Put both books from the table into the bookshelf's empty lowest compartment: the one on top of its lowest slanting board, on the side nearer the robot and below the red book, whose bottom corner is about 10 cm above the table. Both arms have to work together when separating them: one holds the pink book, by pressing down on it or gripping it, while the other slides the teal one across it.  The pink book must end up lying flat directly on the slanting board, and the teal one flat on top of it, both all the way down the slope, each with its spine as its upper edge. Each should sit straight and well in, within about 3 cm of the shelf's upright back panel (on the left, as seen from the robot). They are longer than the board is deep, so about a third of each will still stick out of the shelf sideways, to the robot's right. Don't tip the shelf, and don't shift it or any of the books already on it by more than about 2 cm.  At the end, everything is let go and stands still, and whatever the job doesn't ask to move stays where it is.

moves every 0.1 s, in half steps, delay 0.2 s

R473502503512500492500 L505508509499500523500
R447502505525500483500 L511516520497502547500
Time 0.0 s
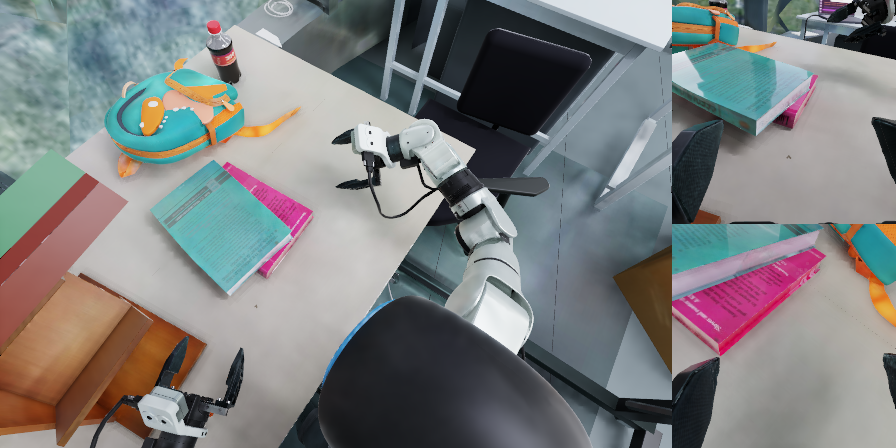C565 R501645349411546506494476597086e561628307 L453639267522509597597489479085e478642191

R432506506532498476500 L516522526495502562500
R430512504534500474500 L516524529496502566500
R433516505534500474500 L516522529497504568500
R433518502534500474500 L516524529495504568500
R438518500535500476500 L515522527496504569500
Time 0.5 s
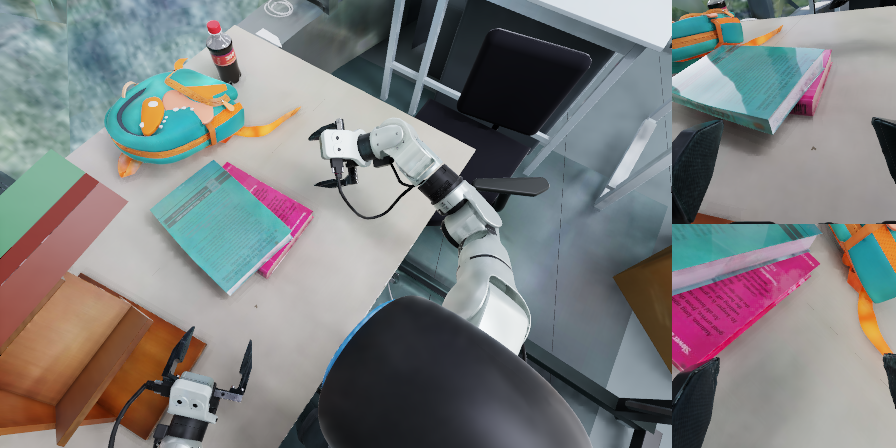C565 R488645350417554514489459591086e554627309 L455642271517518597595523479085e478643192

R439520496535500476500 L513522526497506568500
R442522494536500477500 L510520526499506566500
R442522494538500479500 L510522526499506566500
R444520492536500480495 L506524524499506566500
R444518495538500482495 L505524523500508568500
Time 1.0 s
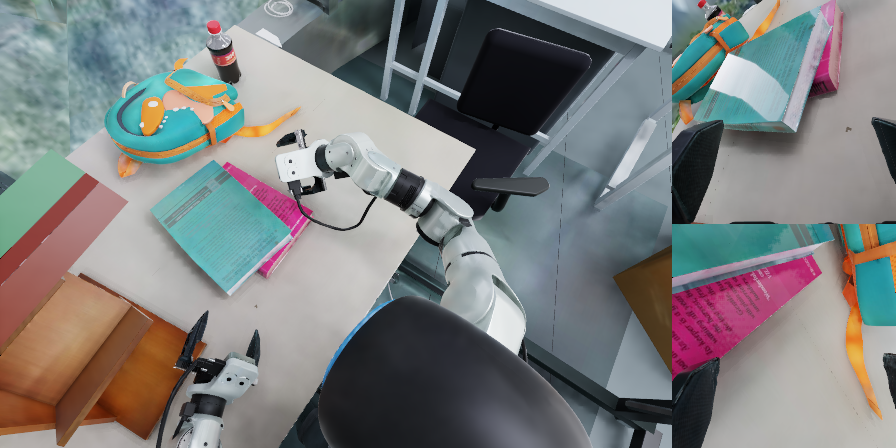C565 R474649349427562528479440577086e544626311 L458647277508528596571566475085e478644193

R466510499526502487500 L502524523500510568495
R487504504514502492500 L502524523499510566495
R497496506506502497500 L501524521500510565495
R494492503 L502524520500508565500
R494490503 L498530524500506547500
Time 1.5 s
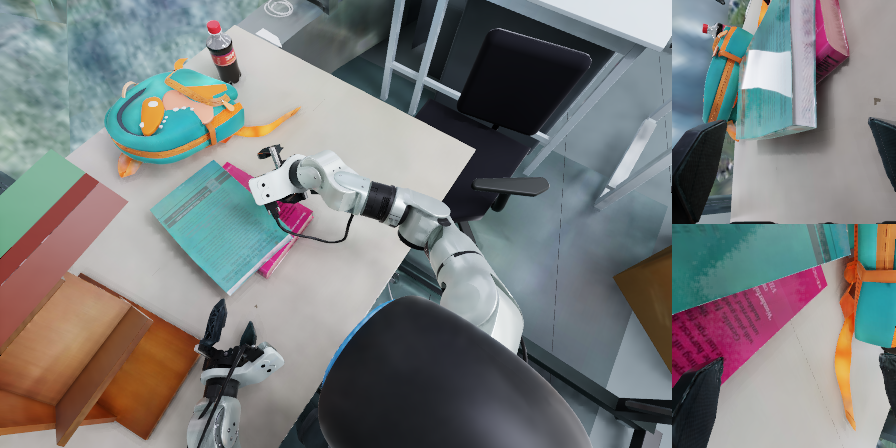C565 R467652348433563539472430566082e536627310 L459652281498529596529592473081e477645196

R493490501 L495534530500504530500
R496494501 L496524520501502513500
L500514508
L503502503
L503498503
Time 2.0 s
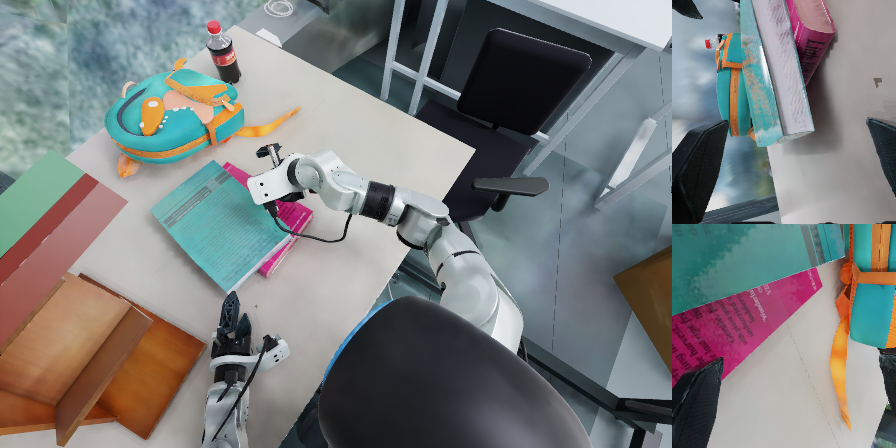C565 R466651348433563540472429565082e536626311 L458658286493528596502596472079e476646199

L503496503
L503496503
L503496503
L503496503
L500496503
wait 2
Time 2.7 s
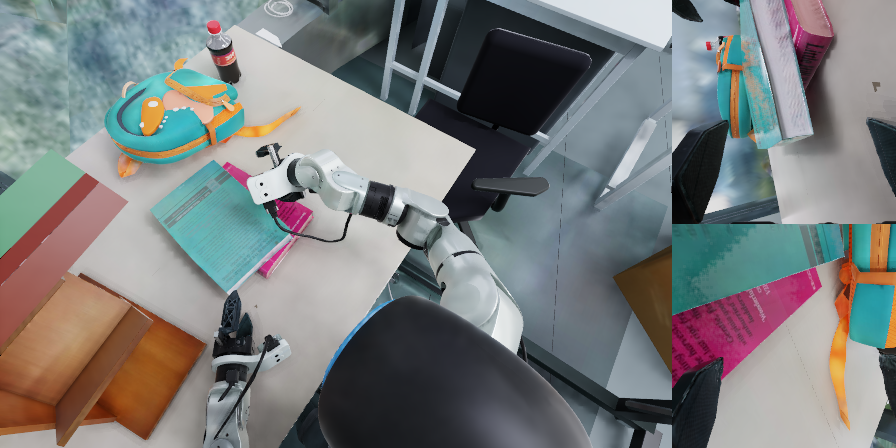C565 R466651348433563540472429565082e536626310 L459659286493528596502596472079e476646199

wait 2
R500516500 L491502517
R499532501 L485504533
R501540501 L481506545
R504542502 L481512545
R504538502 L481512542
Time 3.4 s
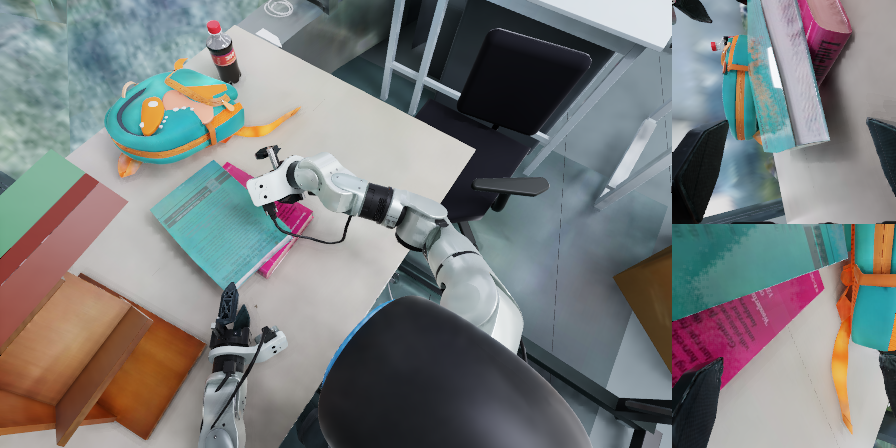C565 R465654348432562540473429565082e535627310 L457657290494526596501596474079e474646203

R503534500 L482512539
R506532500 L482508536
R509538498 L483506535
R510536496 L489504521499498499460
R512536495495502494500 L495504510499498499460
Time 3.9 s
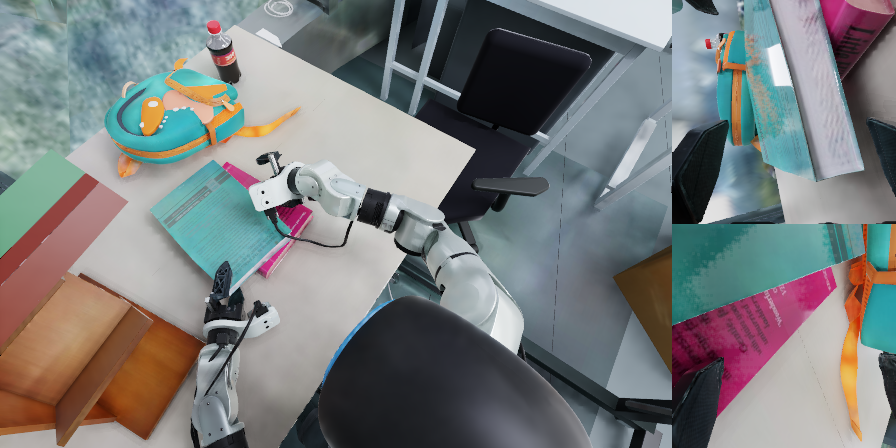C565 R464658349431560541474427563081e535629309 L453659300493527596502596473079e470647212

R514534495493502493500 L499500501500500500460
R516534494493502493500 L499498501500500500460
R516534494493502490500 L499500501499500501465
R516532494493502490500 L497506500496500501470
R516532494493500490500 L499506499497500500470
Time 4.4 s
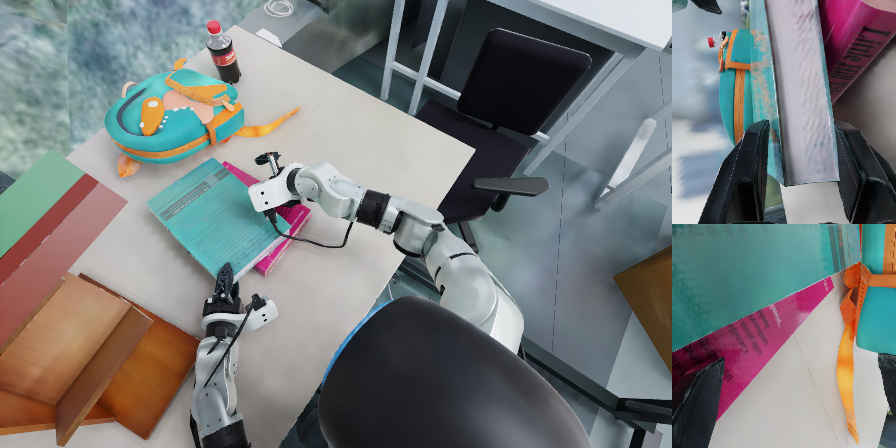C565 R463658349430558542476425562080e534630309 L452658302493526596502597474031e470646215

R514532492493500493500 L500506497497500500471
R514532492493500493500 L510500485506498500490
R516532494492502491500 L522494474513496502490
R516532494492502491500 L529488457515492502490
R516532494492502491500 L529484449514492503490
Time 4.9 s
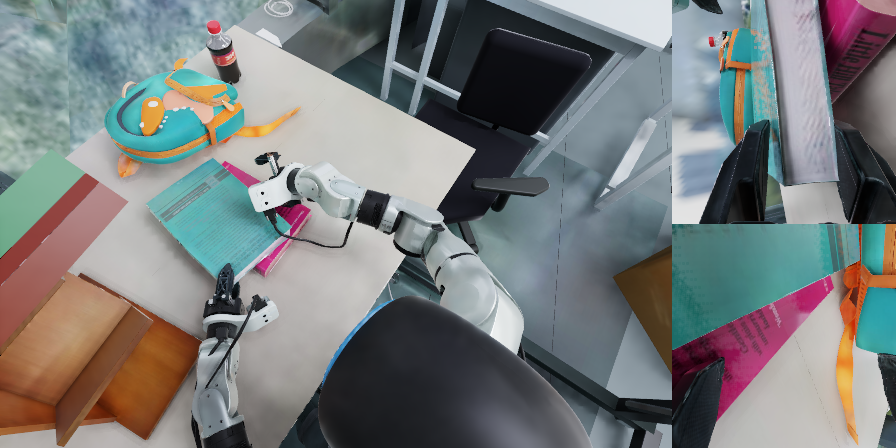C565 R463658349430558542475425562080e534630309 L453658301492524597503597476030e471647213

R516532494492502491500 L528484442513492505490
R516532494492502491500 L526484437511492506490
R516532494492502491500 L526482437511492506490
R516532494492502491500 L526480437510492505490
R514530492493500493500 L525478442513494505490
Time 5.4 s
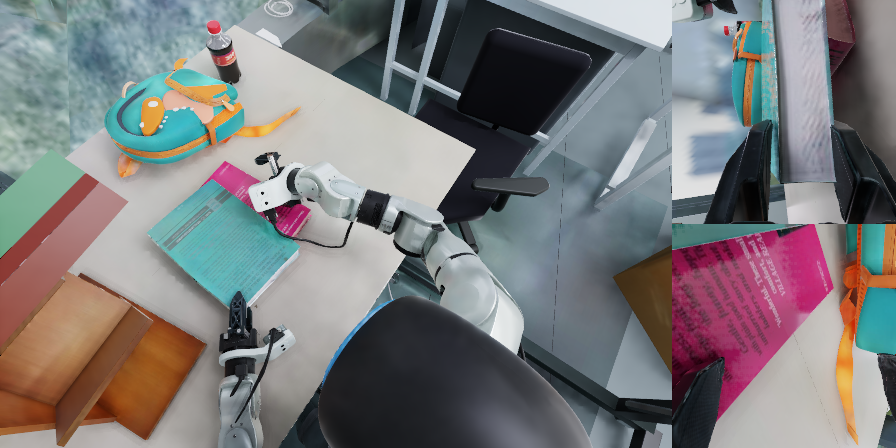C565 R463658349430558542475425562080e534630309 L459658288485518597504598483028e480648200

R514530492493500493500 L523474446515494505490
R514530492493500493500 L520470448520494506490
R514530492492502491500 L520464451522494507490
R523530495492502491500 L512468472517496506490
R533530497492502491500 L507474490513500505490
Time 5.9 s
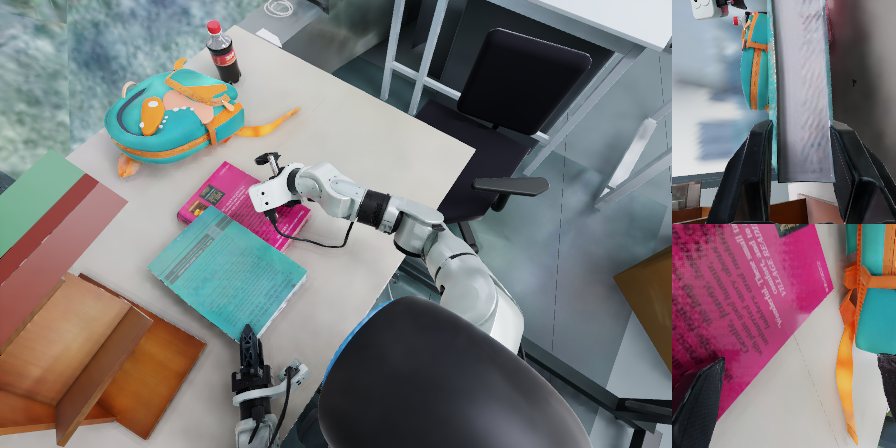C565 R463658349429557542475425561080e535630309 L465657274480513597503599488026e489644188

R554530499493502493500 L504482502507502502490
R572530504492502491500 L504488502
R593528509492508491500 L506492503503500500490
R606530511490512490500 L506496503501500499490
R614528511489514491500 L505500506496500498490
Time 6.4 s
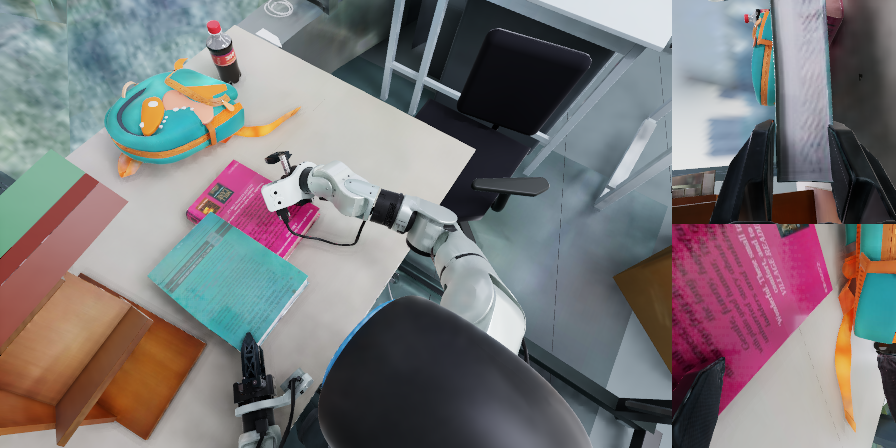C565 R470658350429557542475424560080e542630309 L465655272479510597501600491025e491643185

R617530512489516491500 L505504506494500497490
R617526512488516492500 L508500509496502498490
R616526510488516492500 L509500513494502497490
R617526512488516492500 L509504513492502497490
R616526510489516494500 L510514510487502495490
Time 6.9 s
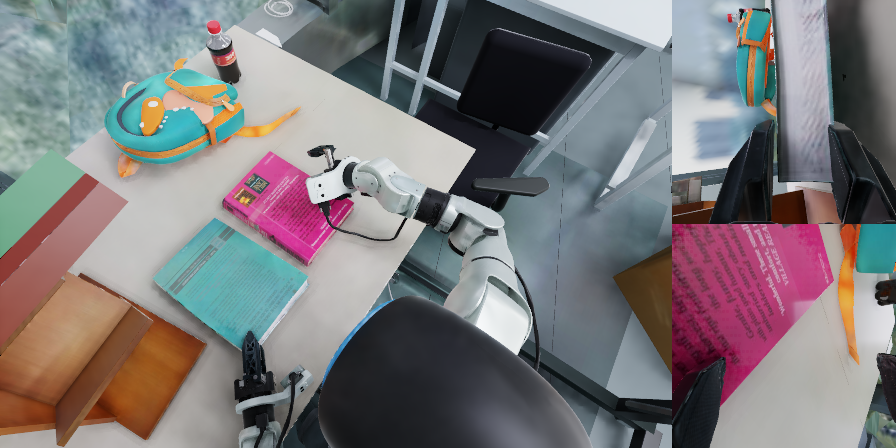C565 R492658354433557548479424562079e559629307 L465657273478517596503599483025e491643186

R617526512488516492500 L512520508485502495490
R618526513488518492500 L513528505482502492490
R621526513488518492500 L510526496473500492514
R623526515490518493500 L508526488464500490511
R625526515490518493500 L502520479462498489532
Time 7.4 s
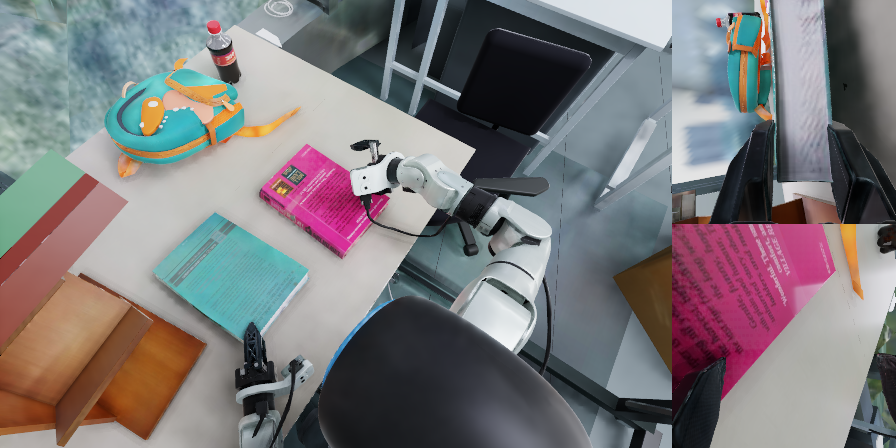C565 R514658358437558552485425564079e572624301 L466658276480524595503597476027e489645188

R627526513489520491500 L502496482474500489525
R630526513488520492500 L497492470482500492520
R631526512488520492500 L494488462487500495509
R631526512488520492500 L492486450496502496500
R631526509488520490500 L491478446504504496500
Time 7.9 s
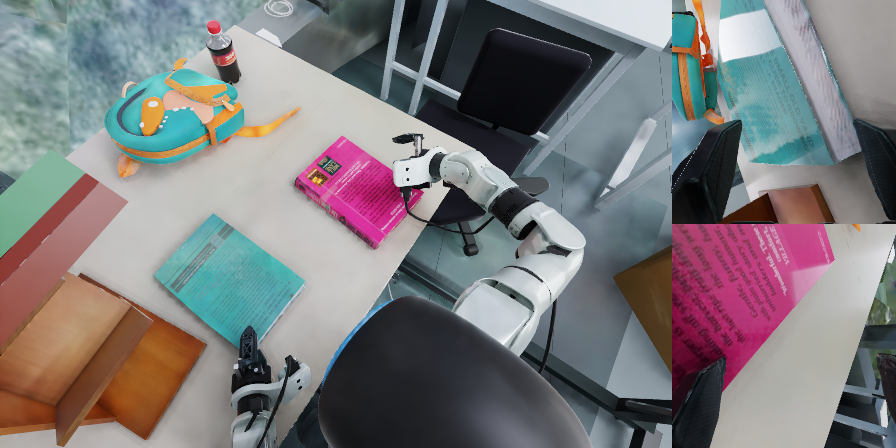C565 R536658362442558558491425566079e580620296 L465663270481551584509586450065e486642187

R630528508488520490500 L491466440518508499500
R630528505488520490500 L490454439530512503500
R616528502486522491500 L486450434537512504500
R603530497486522491500 L483446434541514506500
R573528490486516491500 L483444431542514504500
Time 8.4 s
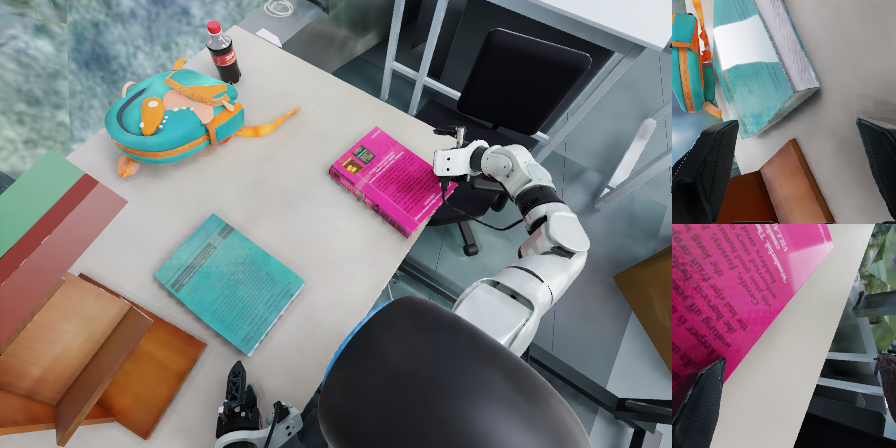C565 R557658367448558563498426567079e580619296 L463660255486548586507588452067e487629176

R550528486488510490500 L483446426539514504500
R533500483488506490500 L489464450525508504500
R529472481489504491500 L495480474513504502500
R521464458496504493500 L499490493507500499500
R505454444510502499500 L499494496
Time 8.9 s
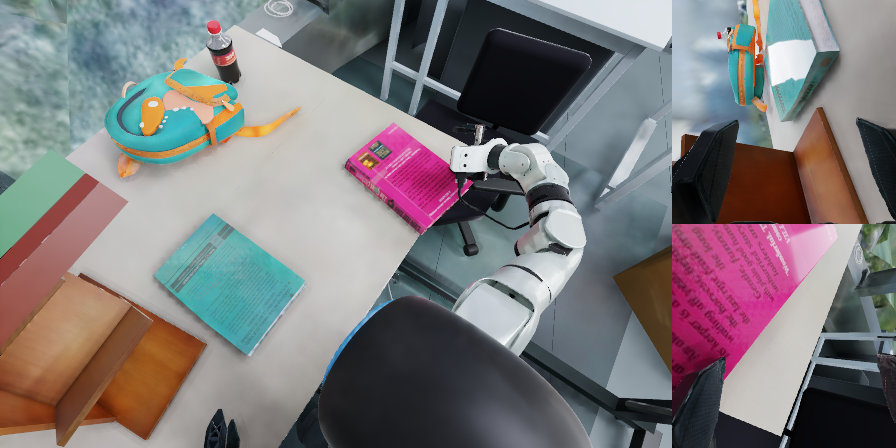C565 R567658367455562564500428570079e580618295 L460652242493527596500596473067e489620171

R487454422524500505500 L499494496
R479456410534498507500 L500494497
R483464399535496500500 L500496497
R484468395534494496500 L499496499
R490474389533494494500
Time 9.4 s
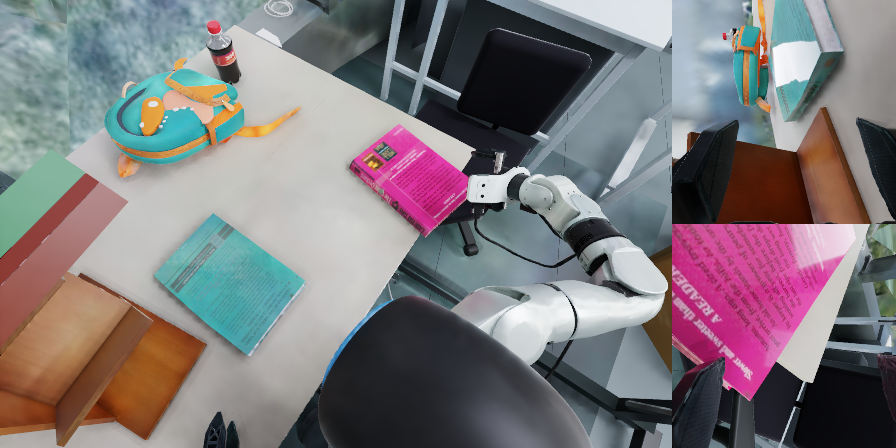C565 R571655348459560569500425566080e591610275 L460651241493525597501597475067e489620171

R495480385531494493500
R493494392530494491500
R494508399527494491500
R496538425527494491494
R498560445527494491494
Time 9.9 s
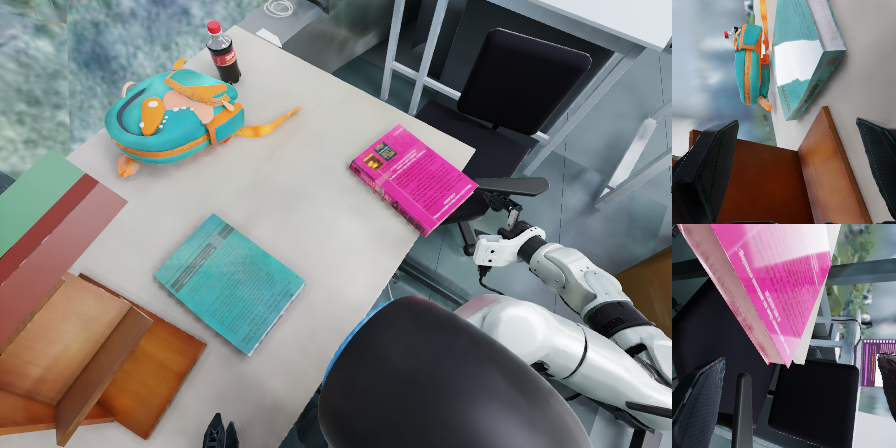C565 R571652324461542582498411545080e590610249 L460651241493524597501597476067e489620171

R503586468527494488490
R507600478526496487493
R512570483515498489500
R516536482502500493500
R516506485
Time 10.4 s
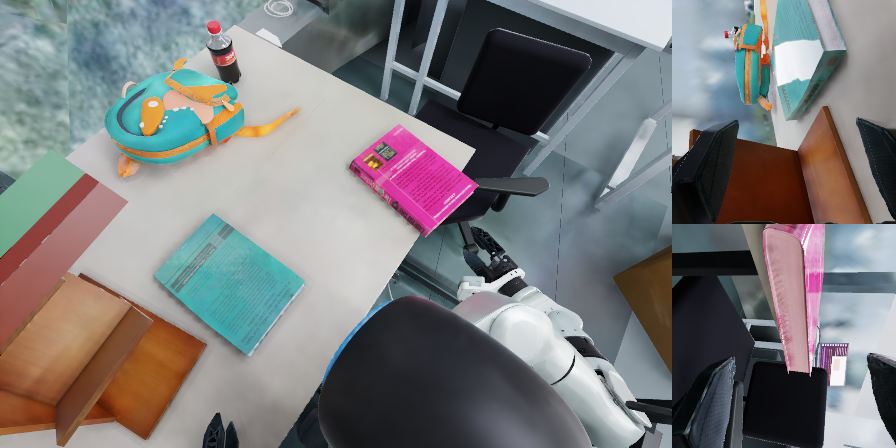C565 R568667318459523588493403522069e583624244 L460651241493524597501597476067e489620171

R512500489
R510498490
R510498490
R509500492
R506500495
